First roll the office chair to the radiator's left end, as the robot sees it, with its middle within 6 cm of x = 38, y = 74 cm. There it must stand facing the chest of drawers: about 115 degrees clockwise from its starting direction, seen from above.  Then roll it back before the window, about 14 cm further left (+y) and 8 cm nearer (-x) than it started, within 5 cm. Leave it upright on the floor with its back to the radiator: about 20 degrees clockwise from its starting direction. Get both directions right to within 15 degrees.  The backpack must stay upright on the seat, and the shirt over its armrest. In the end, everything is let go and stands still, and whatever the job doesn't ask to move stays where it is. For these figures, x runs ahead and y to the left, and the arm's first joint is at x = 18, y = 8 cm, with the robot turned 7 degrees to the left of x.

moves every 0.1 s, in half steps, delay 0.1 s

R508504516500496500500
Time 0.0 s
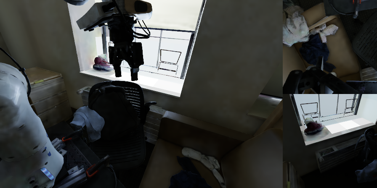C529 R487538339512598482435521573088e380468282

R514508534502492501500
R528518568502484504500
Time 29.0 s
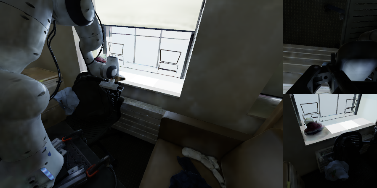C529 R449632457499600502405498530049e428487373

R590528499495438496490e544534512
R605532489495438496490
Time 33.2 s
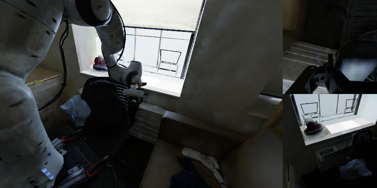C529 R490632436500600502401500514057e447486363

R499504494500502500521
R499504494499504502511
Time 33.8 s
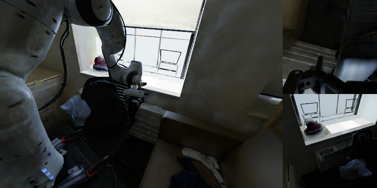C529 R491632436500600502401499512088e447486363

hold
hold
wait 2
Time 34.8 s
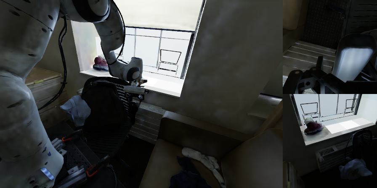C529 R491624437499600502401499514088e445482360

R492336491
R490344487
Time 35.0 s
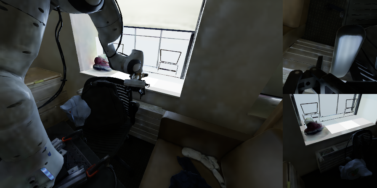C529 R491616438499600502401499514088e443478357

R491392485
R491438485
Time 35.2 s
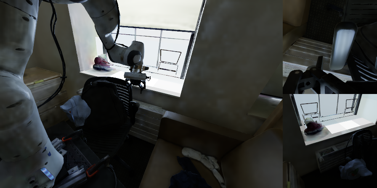C529 R491602438500600502401499514088e439473351

R493478487
R493498489
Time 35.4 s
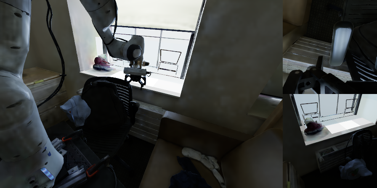C529 R491596437500600502401500514088e437470349

R496502492
R498498496
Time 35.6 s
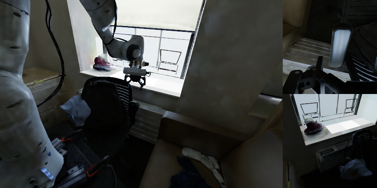C529 R490597436499600501401499514088e437470349

R500494500
R500494503
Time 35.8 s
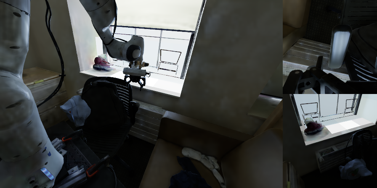C529 R490597436499600501401499514088e437470348

R500494503
R502496501
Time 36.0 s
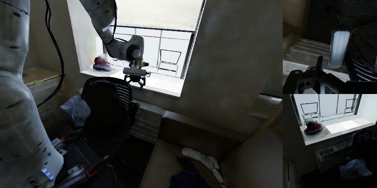C529 R490597436499600501401499514088e437470348

hold
hold
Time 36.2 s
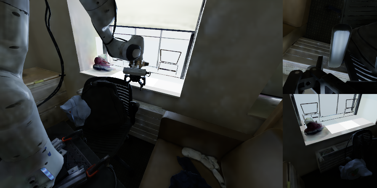C529 R490596436499600502401499514088e436470348

hold
hold
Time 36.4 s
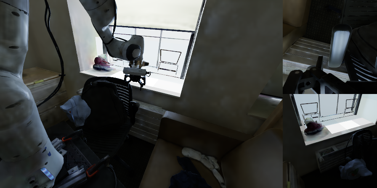C529 R490596436499600502401499513088e436470348

hold
hold
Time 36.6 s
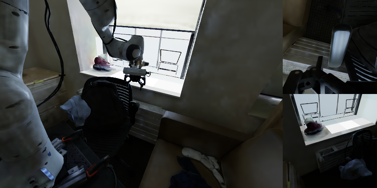C529 R490596436499600502401499513088e436470348

hold
hold
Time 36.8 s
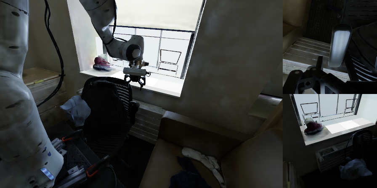C529 R490596436499600502401499513088e436470348

hold
hold
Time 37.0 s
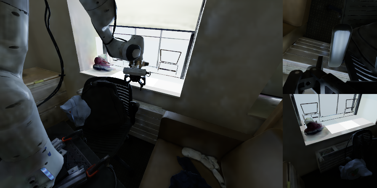C529 R490596436499600502401499513088e436470348

hold
hold
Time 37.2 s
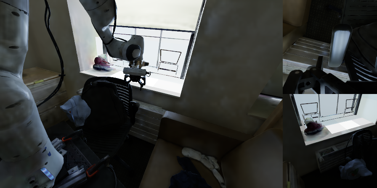C529 R490596436499600502401499513088e436470348

hold
hold
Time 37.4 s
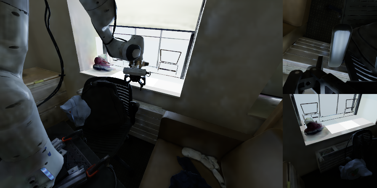C529 R490596436499600502401499513088e436470348

hold
hold
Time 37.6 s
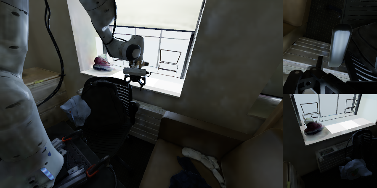C529 R490596436499600502401499513088e436470348

hold
hold
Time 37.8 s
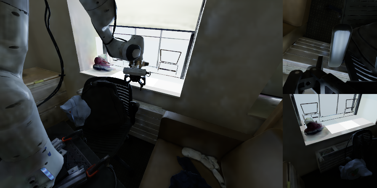C529 R490596436499600502401499513088e436470348

done
